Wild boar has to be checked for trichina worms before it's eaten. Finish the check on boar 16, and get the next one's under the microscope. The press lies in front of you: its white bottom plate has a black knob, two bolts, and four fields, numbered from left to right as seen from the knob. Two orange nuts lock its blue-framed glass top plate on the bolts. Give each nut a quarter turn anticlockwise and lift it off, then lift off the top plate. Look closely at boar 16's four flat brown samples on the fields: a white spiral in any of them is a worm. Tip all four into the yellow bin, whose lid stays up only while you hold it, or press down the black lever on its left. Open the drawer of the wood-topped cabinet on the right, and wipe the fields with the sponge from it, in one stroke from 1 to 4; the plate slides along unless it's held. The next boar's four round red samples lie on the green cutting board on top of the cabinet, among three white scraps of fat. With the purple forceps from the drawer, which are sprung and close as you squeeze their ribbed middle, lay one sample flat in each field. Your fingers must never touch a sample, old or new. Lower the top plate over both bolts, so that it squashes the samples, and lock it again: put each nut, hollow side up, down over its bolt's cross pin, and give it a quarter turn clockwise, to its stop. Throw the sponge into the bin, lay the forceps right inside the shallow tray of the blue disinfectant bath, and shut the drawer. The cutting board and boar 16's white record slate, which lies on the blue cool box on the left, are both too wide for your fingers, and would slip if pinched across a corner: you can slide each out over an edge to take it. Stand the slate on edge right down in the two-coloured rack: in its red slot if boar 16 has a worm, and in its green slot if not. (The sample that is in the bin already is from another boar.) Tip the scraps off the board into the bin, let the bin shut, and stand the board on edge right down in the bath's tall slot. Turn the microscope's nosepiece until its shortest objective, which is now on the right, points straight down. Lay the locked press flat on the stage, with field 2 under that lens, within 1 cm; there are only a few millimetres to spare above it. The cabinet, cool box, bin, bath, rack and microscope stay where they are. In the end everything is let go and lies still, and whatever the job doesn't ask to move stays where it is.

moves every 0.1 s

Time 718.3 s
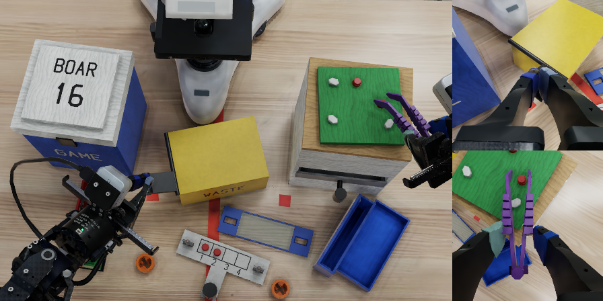C572 R559670311467577554587503549027e578634229 L470700305557542571578500437000e419652227

hold
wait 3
R501503499
R502506498
R501507498
R501505499
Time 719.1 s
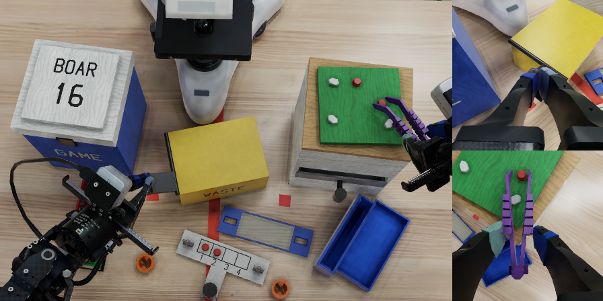C572 R559672310467577554587504549027e578635228 L470700305557542571578500437000e419652227

R501504500
R501505500
R500505500
R499504500500500500490e503495500
R500502499e503494500
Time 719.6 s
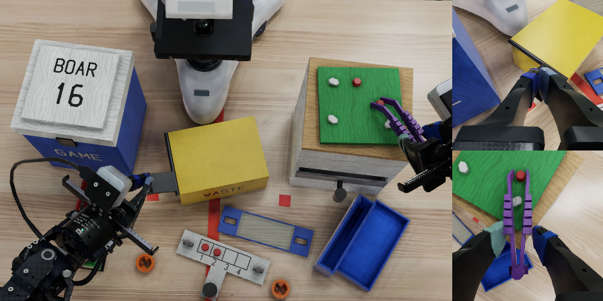C572 R558674311466576555587504549025e577635228 L470700305557542571578500437000e419652227

R502501498499500499492
R502501499499500499493
R502501499499500499493
R502501499499500499493
R502501498
hold
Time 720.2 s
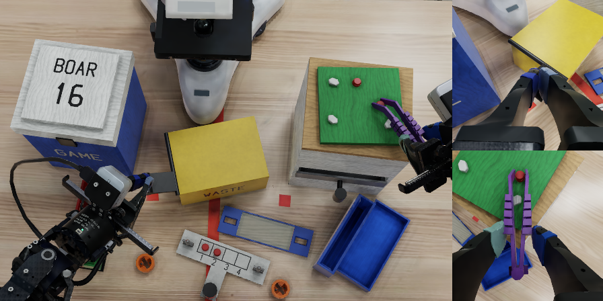C572 R558674311466576555587504549025e578634228 L470700305557542571578500437000e419652227

hold
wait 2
R500497500
R500494500
R500488501
R500483502
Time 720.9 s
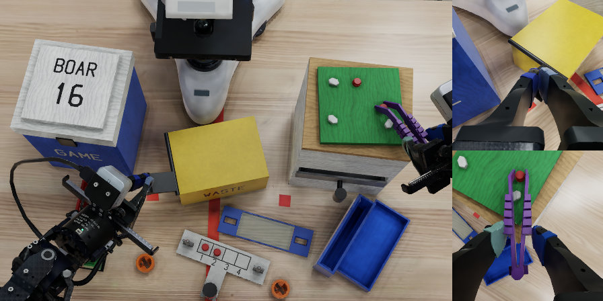C572 R559673310467579552587505548025e578633228 L470700305557542571578500437000e419652227

R485484500502499499490
R470487499503498497490
R461491496502497497490
R460493495502497497490
R458492496502497498490
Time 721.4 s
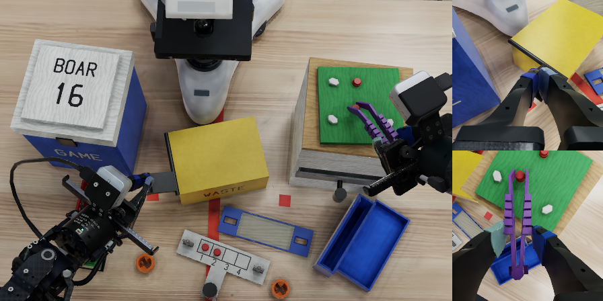C572 R547669308472581552587499549025e578634230 L470700305557542571578500437000e419652227

R458492495502497498490
R459493494503497498490
R459496492503496498490
R459497492502496498490
R465505487
